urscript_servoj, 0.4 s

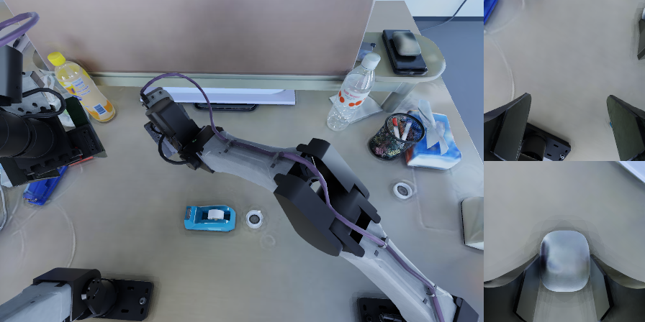R joints 56 152 123 -3 12 6, 402 239 20, 62 58 -53, 69 -73 1, 53. L joints 1 64 63 -61 -15 -25, 232 344 185, 44 26 -86, 50 -87 -1, 87. Camera 55 5 554, 46 6 -89, 6 -100 -3
servoj([0.9802, 2.6549, 2.1422, -0.0572, 0.2007, 0.1079]) # right
rq_move(99) # right
servoj([0.0207, 1.1169, 1.0962, -1.0721, -0.2547, -0.4350]) # left
rq_move(0) # left

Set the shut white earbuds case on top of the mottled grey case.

servoj([0.9789, 2.6111, 2.1773, -0.1204, 0.1971, 0.1111]) # right
rq_move(133) # right
